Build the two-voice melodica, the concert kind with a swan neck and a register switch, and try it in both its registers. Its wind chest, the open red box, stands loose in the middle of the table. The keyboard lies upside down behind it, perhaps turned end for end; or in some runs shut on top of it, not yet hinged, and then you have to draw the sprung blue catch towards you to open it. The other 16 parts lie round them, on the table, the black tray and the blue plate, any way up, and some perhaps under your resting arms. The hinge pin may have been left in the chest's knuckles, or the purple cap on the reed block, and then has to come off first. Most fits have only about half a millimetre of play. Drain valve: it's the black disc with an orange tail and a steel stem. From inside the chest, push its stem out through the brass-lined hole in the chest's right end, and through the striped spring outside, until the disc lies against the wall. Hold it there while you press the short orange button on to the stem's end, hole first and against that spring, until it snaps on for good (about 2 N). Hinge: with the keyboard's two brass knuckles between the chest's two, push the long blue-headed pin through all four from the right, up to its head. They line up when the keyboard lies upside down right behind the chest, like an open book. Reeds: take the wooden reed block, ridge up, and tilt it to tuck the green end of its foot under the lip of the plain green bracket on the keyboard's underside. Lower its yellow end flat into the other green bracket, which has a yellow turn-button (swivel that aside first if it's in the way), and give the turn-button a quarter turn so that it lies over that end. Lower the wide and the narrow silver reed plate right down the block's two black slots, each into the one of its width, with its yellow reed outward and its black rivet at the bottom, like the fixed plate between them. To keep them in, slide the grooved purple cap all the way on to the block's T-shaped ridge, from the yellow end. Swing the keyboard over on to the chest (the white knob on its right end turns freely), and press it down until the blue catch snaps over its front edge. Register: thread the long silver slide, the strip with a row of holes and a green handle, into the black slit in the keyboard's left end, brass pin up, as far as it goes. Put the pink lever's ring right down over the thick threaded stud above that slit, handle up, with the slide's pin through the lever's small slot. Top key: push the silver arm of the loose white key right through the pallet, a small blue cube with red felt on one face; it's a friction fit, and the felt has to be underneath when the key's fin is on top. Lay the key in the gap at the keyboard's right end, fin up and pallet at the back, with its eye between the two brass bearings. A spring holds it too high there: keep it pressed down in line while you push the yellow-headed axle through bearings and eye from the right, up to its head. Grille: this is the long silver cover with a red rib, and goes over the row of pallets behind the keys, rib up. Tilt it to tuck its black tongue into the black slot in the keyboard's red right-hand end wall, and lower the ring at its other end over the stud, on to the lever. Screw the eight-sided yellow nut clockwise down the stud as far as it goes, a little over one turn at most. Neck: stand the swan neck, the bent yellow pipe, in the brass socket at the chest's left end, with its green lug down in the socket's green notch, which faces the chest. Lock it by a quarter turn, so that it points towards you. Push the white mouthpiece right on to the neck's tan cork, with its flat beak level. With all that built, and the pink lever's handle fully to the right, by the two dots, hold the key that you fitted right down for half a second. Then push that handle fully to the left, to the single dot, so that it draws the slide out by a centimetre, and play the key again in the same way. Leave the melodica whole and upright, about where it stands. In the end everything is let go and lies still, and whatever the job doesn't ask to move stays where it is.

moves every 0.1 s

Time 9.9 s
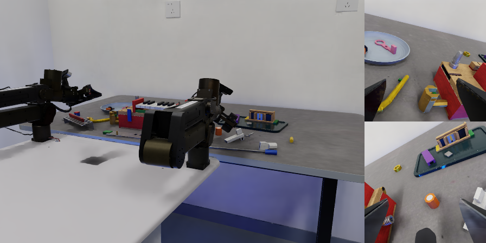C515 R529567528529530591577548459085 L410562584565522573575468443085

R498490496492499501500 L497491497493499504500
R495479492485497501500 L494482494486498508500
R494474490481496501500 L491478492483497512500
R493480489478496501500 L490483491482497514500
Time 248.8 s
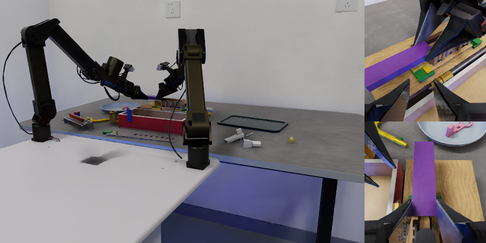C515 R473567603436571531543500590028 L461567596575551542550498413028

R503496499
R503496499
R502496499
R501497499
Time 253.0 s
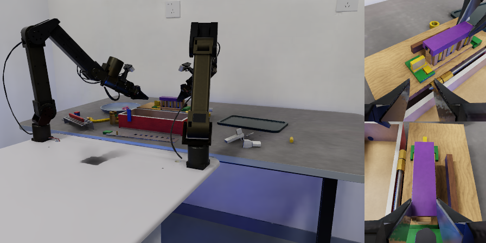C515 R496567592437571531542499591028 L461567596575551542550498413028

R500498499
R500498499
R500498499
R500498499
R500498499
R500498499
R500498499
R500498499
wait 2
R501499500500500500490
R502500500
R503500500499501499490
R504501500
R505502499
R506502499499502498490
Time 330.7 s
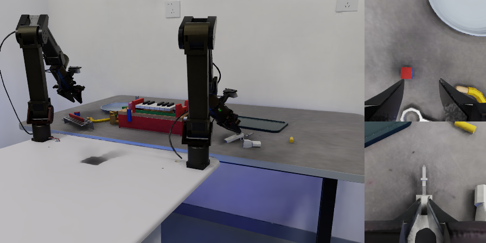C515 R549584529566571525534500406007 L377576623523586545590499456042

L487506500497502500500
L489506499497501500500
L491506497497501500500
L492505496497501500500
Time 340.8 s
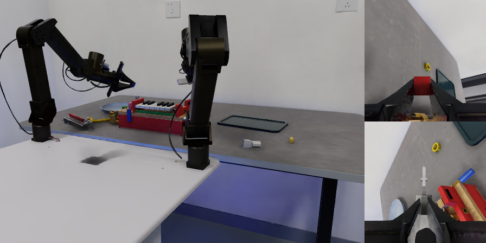C515 R508540556503551586530582450007 L448553613585532541544413476017

R481486517513493509494 L524484495496504488490
R480484517514493509494 L525482494495505488490
R476484520515492510494 L530480494493506487490
R481484517513493508494 L522484496495504490490
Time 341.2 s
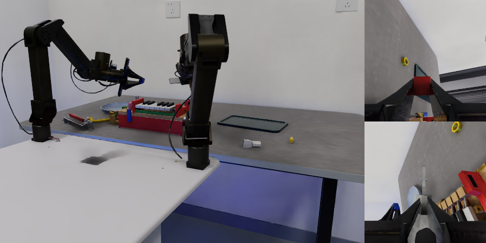C515 R500540562488541590524589462007 L459548610592522533529406482017

R480482517513492508494 L524484494494505489490
R476483519515490510494 L530483493492507487490
R480484515512492508494 L521485496494506490490
R479482515513491508494 L523484494494507490490
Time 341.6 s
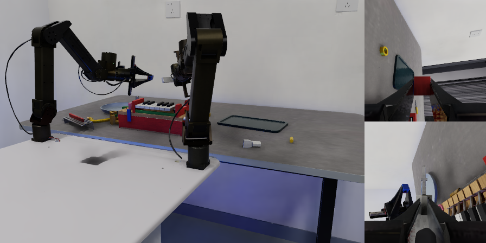C515 R492540567475531592518595473007 L468544608596513524516402490017

R476482519514489510494 L528482494492508489490
R480484514512491508494 L521486495494506492490
R481483512512491507494 L518487493494506493490
R480482514513491507494 L518488493494507493490
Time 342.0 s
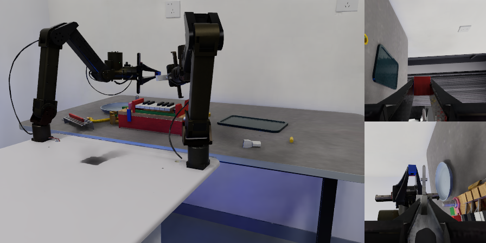C515 R485540573462520590511598483007 L476540605599505515505400499017

R479485514512490508494 L517488494494506493490
R487484508509494505494 L511491495497504496490
R490483507509495504494 L503494495
R490484507509495504494 L499496495
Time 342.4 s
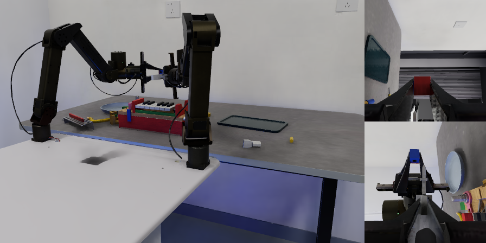C515 R480540576453512587506599489007 L480538603600502510502400504017

R489487507508495504494 L498496495
R491486506508496504494 L498496495
R492486505507496503494 L498497496501500498490
R492487505507496503494 L498496497
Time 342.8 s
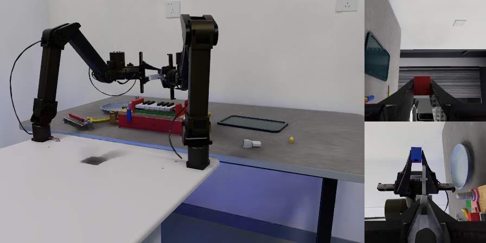C515 R477539578448507585502600493007 L479538601600501509501400505017

R491487505507496503494 L498496496
R492488504507496503494 L498496496
R495487502506498502494 L499496499
R498487501505499501494 L499496501
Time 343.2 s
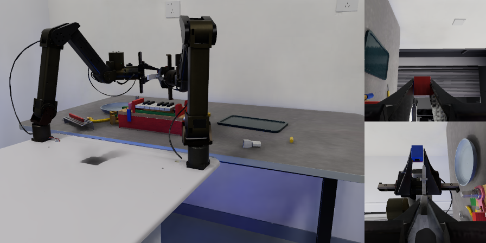C515 R475539579445504583500600495007 L479538600600501509501400505017

R499488501505500501494 L500497501
R499489501505500501494 L500497501
R499489501505500500494 L500497501
R499490501504500500494 L500497501
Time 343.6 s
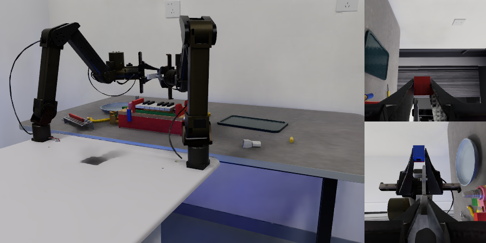C515 R475539579445504583500600495007 L479538600600501509500400505017

R499490501504500500494 L499497501
R499490500504500501494 L499498501
R499490500504500501494 L500498501
R499490501504500500494 L500498500
R499489501505500500494 L499498501
R499489501504500500494 L500498501
R499489500504500501494 L500498501
R499490500504500501494 L500498501
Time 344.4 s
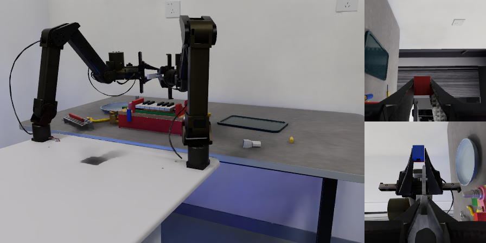C515 R475539579445504583500600495007 L479538600600501509500400504017

R499490501504500500494 L500498501
R499489501505500500494 L500498501
R500489501505500500494 L499498500
R499490500504500501494 L500498500
R499490500504500501494
R500489501504500501494
R500489501505500500494
R499489501505500500494
R499489501505500500494
R499489501504500501494
R499489501504500501494 L500502499499500500490
R500489501505500500494 L501505498498500500490
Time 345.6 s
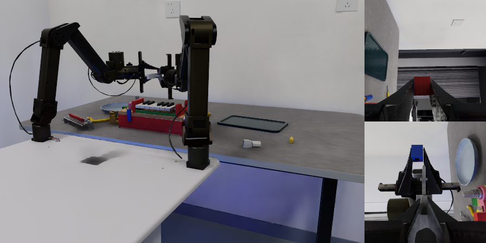C515 R475539579445504583500600495007 L479538600600500510500400504017

R500490500505500500494 L501505498
R499490500504500500494 L501507497497500501490
R499490501504500501494 L501509497496499501490
R499490501504500501494 L500508498496499500490
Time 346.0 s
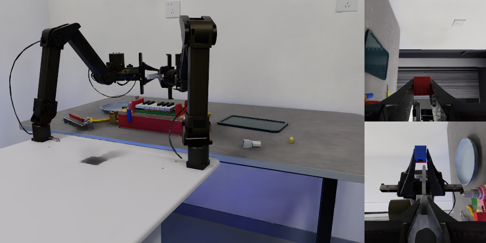C515 R475539579445504583500600495007 L479539599600501510500400506017

R499489501505500500494 L499505497
R499489501505500500494 L498503496
R499489501505500500494 L499502497
R500489501504500501494
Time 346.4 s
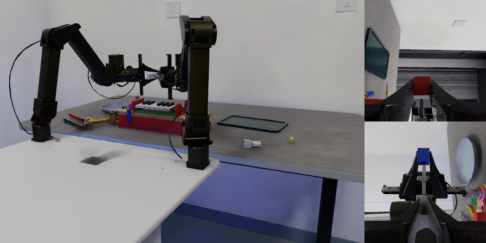C515 R475539579445504583500600495007 L479540598599500510500400507017

R500489501504500501494
R499490501504500500494
R499490501505500500494
R499490501504500500494
R500490501504500501494
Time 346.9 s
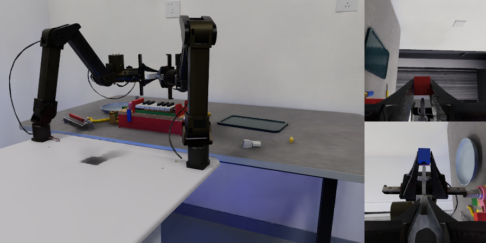C515 R475539579445504583500600495007 L479540598599501510500400508017

R499490500504500501494
R499490500504500500494
R500489501505500500494
R500489501505500500494
R499489501504500501494
R499489501504500501494
R500490501504500500494 L500500499
R499490501505500500494 L501500498
R499490501504500500494 L501500497
R500490501504500501494 L500500497
R500490501504500501494 L499500497
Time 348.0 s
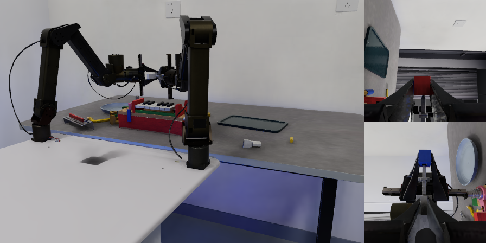C515 R475539579445504583500600495007 L479540597599501510500400508017

R499490500504500500494 L499500497
R500490500505500500494 L499499497
R500490501504500500494 L499499497
R500489501504500501494 L499500498
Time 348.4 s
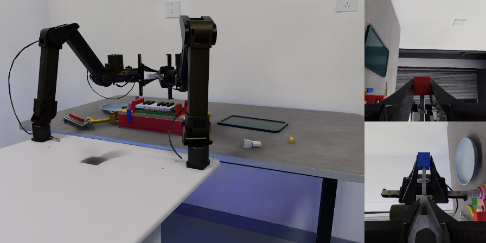C515 R475539579445504583500600495007 L479540595599500510500400508017

R500490501504500501494
R500490501504500500494
R500490501505500500494
R500490501505500500494
R500490501504501501494
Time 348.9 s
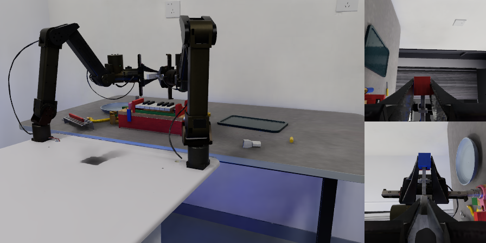C515 R475539579445504583500600495007 L479540595599501510500400508017

R500489501504501501494
R500490501504500500494
R500490501505500500494
R500490501504501500494
R500489501504501501494
R500490501504500501494
R500490501504500500494
R501490501505501500494
R501490501504501500494 L499500499
R501490502504501500494 L499500497
R500490502504501501494 L498499496
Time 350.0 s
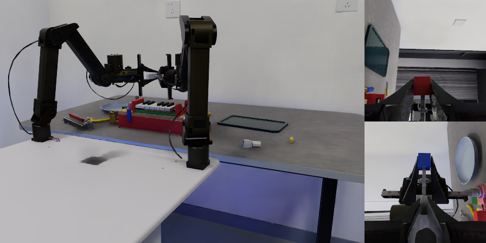C515 R475539579444504583500600495007 L478540595599501511500400508017

R500490502504501501494 L498499495
R501489502505501500494 L498500495
R501489502505501500494 L499500495
R501490502504501500494 L498500496
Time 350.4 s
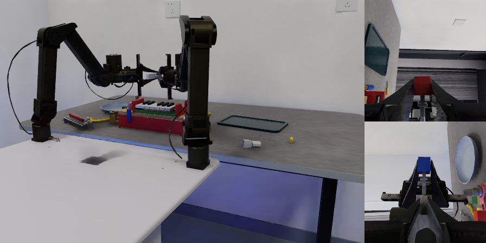C515 R475539579444504583500600495007 L477540593599501511500400508018

R501490502504501501494 L498500495
R502490502504501501494 L498499494
R502489502505501500494 L499499494
R502490503505502500494 L500500495
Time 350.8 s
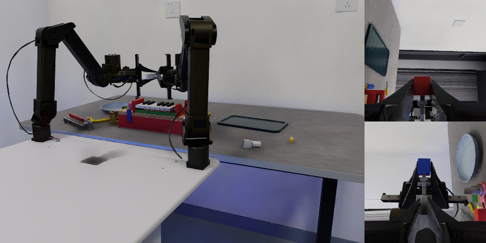C515 R474539578443504582500600495007 L476540593599501512500400508018

R503490503504502500494 L501500495
R504490503504503500494 L501500495
R503490503504502500494 L501500495
R503490503504502501494 L501500495
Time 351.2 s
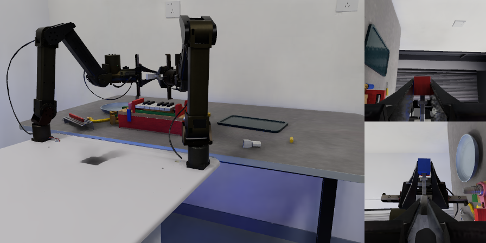C515 R474539578443504582500600495007 L476540592599501513500400508018

R503490503504502501494 L501500495
R503489503505502500494 L501500496
R503489503505502500494 L501499496
R503489503505502500494 L501500496
R503489503505502501494 L501500496
R502489503504502501494 L501500496
R502489503504502500494 L501500496
R503490503504502500494 L501500496
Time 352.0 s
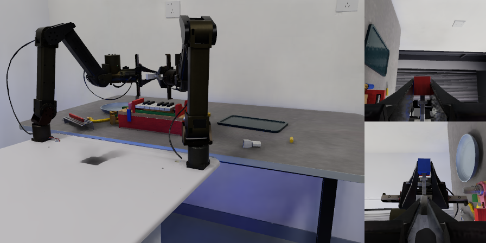C515 R474539578443504582500600495007 L476540592599501513500400508018

R503490503504503500494 L501500496
R503490503504502500494 L501500496
R506490505504504500494 L501500493500504500490
R508490507505505500494 L502500491500505500490
R510490508505507500494 L502500488500506500490
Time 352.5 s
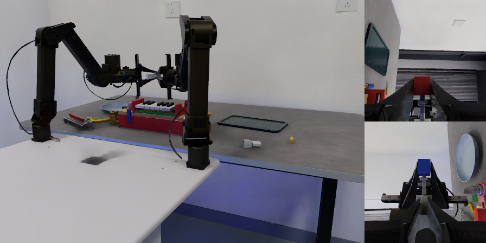C515 R474539578443504582500600495007 L476540592599500512500400508018

R512489509505508500494 L502500485500507500490
R515489510504509500494 L503500482500508500490
R517489512505510500494 L503500480500510500490
R517489512505510500494 L503500480500509500490
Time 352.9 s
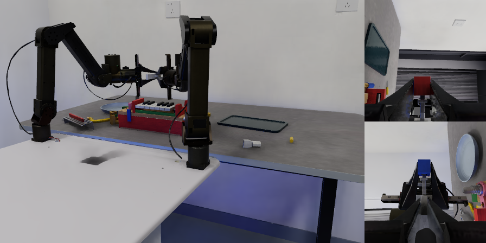C515 R474539578443504582500600495007 L476540592599501512500400508018

R517488512505510500494 L503500481500509500490
R517488512505511500494 L503499481500509500490
R517488512505511500494 L504499481500509500490
R517488512504511500494 L504500481500509500490
R517489512504511500494 L504500481500509500490
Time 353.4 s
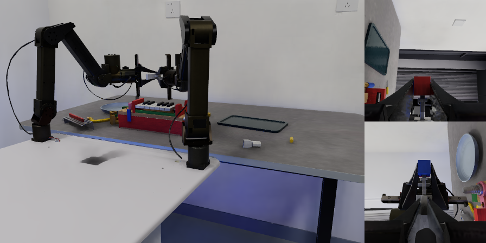C515 R474539578443504582500600495007 L476540592599501512500400508018

R517489512505511500494 L503500482500509500490
R517489512505511500494 L503500482500509500490
R517488512505511500494 L504500482500509500490
R517488512505511500494 L504500481500509500490
R517489512505511500494 L503500481500509500490
R517489512505511500494 L503500482500509500490
R517488512505511500494 L504500482500509500490
R500500500500500500494 L500500500500500500490
hold
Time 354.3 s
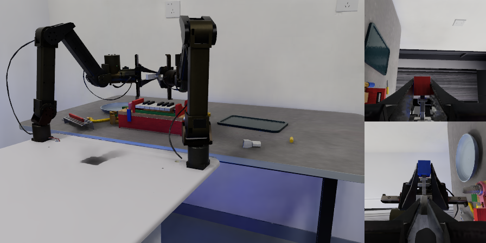C515 R474539578442504582500600495007 L476540592599501512500400508018

hold
R502497502 L500498500
R502497502 L500498501
R501497502 L500498501
R504497503501503500494 L500498498501501499490
R507497505501504500494 L501498495501502499490
R506497505501504500494 L501498495
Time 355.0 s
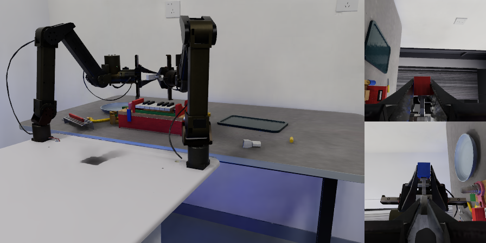C515 R474540578442505582500600494007 L476541591599501511500400508018

R507497506502505500494 L501498493500503499490
R510496508502506500494 L501498490500504500490
R510496508502506500494 L502497490500504500490
R512496509502508500494 L502497488500505499490
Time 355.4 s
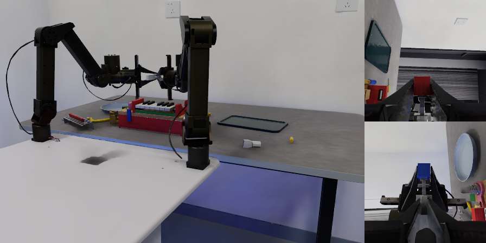C515 R474540578442505582500600494007 L476541591599502511501400509018

R515496511502509500494 L503498485501507499490
R515495511502509500494 L503497485501507499490
R515495510502509500494 L503497485501507499490
R515496510502509499494 L503497485501507499490
R515495510502509499494 L503497485501507499490
R515495510502509500494 L503497485501507499490
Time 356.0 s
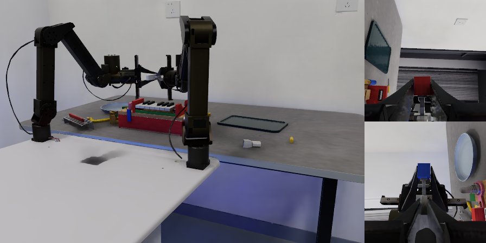C515 R474540578442505581500600494007 L476541591599502511501400509018

R515496510502509500494 L503497485501507499490
R515496511502509500494 L503498485501507499490
R515496511502509500494 L503498485500507499490
R515496510501510500494 L503498485500507499490
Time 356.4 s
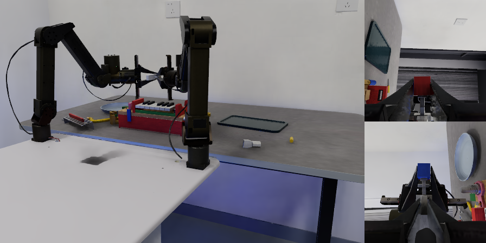C515 R474540578442505581500600494007 L476541591599501511500400509018

R515495510501510500494 L503497485500507499490
R515496511502510500494 L503498485500507500490
R515496511502510499494 L503498486500507500490
R515496511502510499494 L503498486500507500490
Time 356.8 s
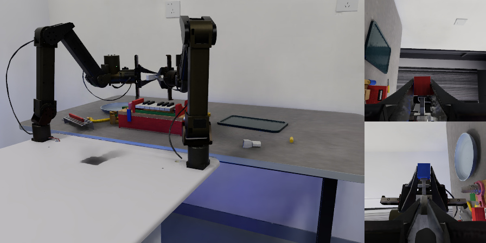C515 R474540578442505581500600494007 L476541591599502511501400509018

R515496511502510500494 L503498485500507499490
R515496511502510500494 L503498486501507499490
R515496511502510500494 L503497486501507499490
R515496511501510500494 L503498486500507499490
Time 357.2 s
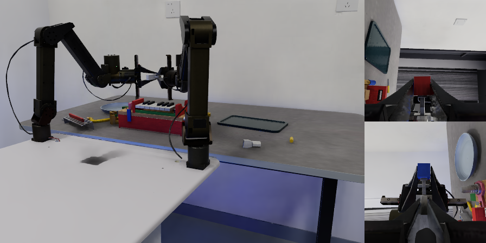C515 R474540578442504581500600494007 L476541591599501511500400508018

R515496511501510500494 L503498486500507499490
R512497509501508500494 L502498489500506499490
R509497507502507500494 L502498492500505500490
R507497506502505500494 L502498494500503500490
R506496505502505500494 L501498495
R503496504501503500494 L501498498501501499490
R501496502501502500494 L501497501501500499490
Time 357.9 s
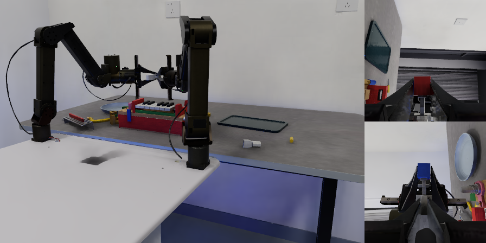C515 R474540578442505581500600494007 L476541590599501511500400509018

R501497502 L500497502
R501497502 L500498502500500500517
R501497502 L500498502500499500517
R501497502 L500498503500499500513
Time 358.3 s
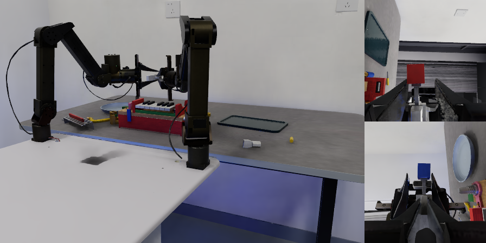C515 R475541578443506582500600493007 L477540586600501505500400508032

R500494502503500500494 L498500514500493500500
R500493501503500500494 L497501516500492500500
R500493501503500500494 L497501517500492500500
R500494501 L497502517500492500500
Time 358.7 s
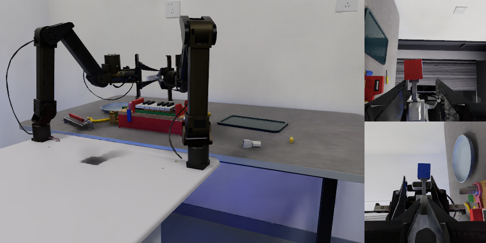C515 R475541579444506582500600493007 L477539586600500504500400507033

R500494500 L497502517499492501500
R500494500 L497502517499492501500
R500494500 L497503516499492501500
R500494501 L497502516499492501500
R500494501 L497502517499492501500
R500494500 L497502517499492501500
R500494500 L497502517499492501500
R500495500 L497502517499492501500
R500495501 L497502517499492501500
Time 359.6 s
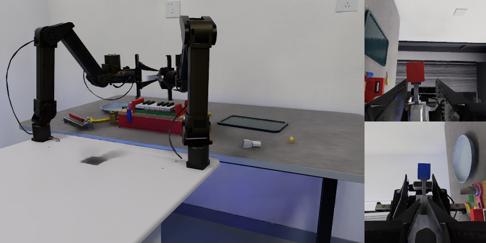C515 R475540578444506582500600493007 L477540587600500506500400508033

R500495501 L497502513500494500500
R500495500 L498501508500496500500
R500496500 L499501504
R500496501 L499501503
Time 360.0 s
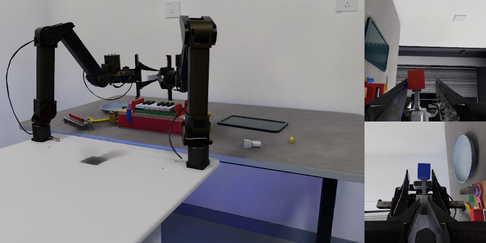C515 R475540579444506582500600493007 L477540589600500510500400508033

R500495501 L500501503
R500495500 L500501502
R500495500 L499501502
R500495500 L499501503
R500496500 L499501503
R500496500 L499501503
R500495501 L499501502
R500495501 L500501502
R500495501 L500501502
R500496500 L499501502
R500496500 L499501502
R507495495 L488501500
R514493491 L477501499
R517495489499502497494 L473501497504500502500
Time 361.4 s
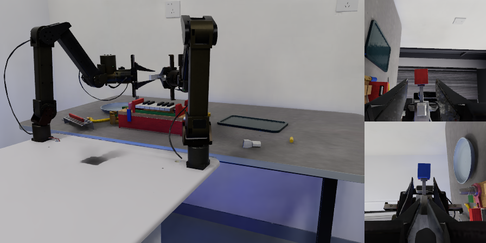C515 R478539576445506583500600493007 L471540589599501511500400507033

R514499489496504493494 L474501495507501504500
R510503491494505489494 L483504495512502508500
R509506494492507487494 L491507495515502511500
R508507495492506486494 L497509495517503512507
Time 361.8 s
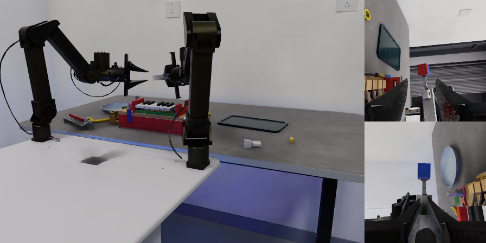C515 R482540573451519585512598484007 L465541587599509509510401492034

R508507495492506486494 L498508497518503512507
R508507495492505485494 L498507497518504512500
R508505495492504485494 L498507496518505511500
R508505495492504485494 L499507496518506511500
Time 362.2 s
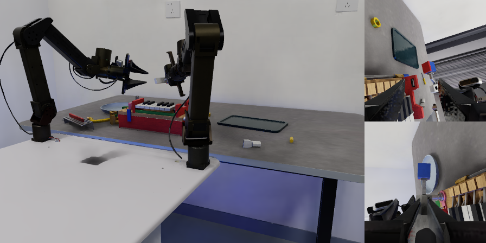C515 R484542571461537585527592473007 L464543586598521508522407469039

R508505495492503485494 L499507496518507511500
R508505495492502484494 L498506496518508511500
R508505494493502484494 L498506495518509511500
R507505494493501484494 L498506494518510510500
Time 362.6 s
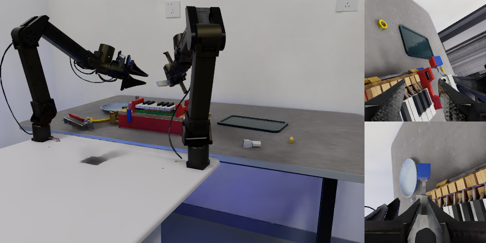C515 R487544569472552581543582462007 L464545585594533504530420447039

R508504495493501484494 L498506494518510509500
R508503495493500484494 L498506495517511509500
R508504495492500484494 L498505495517511509500
R508504495492500484494 L498506495516512509500
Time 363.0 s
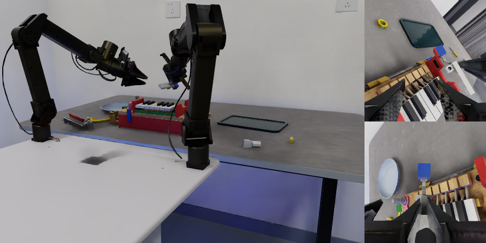C515 R489545567482564574558568455007 L463546583591542499528437427039

R508504495493499484494 L498508495516512509500
R508503495493499484494 L497507496515513508500
R508503495493498484494 L497507496515514508500
R508503495493498484494 L498507495515515507500
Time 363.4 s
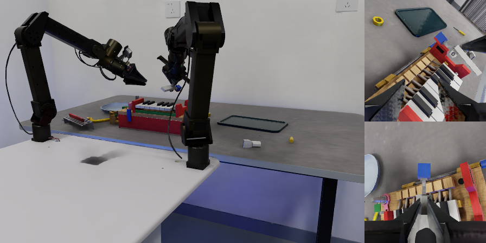C515 R491546565494574567570551450007 L463549582585552493520456413039

R508503495493498484494 L498506494514515507500
R508502495493497484494 L497506494514516506500
R508502495492497484494 L497506494513516506500
R508502495492497484494 L497507494513517506500
